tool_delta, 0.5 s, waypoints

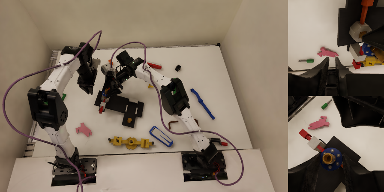R -202 807 495, -82 25 -51, -53 1 85, 40. L -277 789 492, 2 100 6, 99 -1 -14, 12. Camera 945, -1 86 51, 100 1 0

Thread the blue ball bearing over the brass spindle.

R491504503499498499486 L500500500500500500499
